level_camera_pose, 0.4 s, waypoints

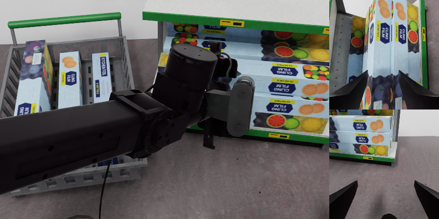R 307 506 314, -4 26 96, 100 1 4, 92. L 119 437 497, 60 39 70, -4 89 -46, 49. Camera 617, 0 70 71, 100 0 0
R577627329496526596600501504092 L530609374560539570496589454049

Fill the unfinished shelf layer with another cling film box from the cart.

L517608372552539576512585448051
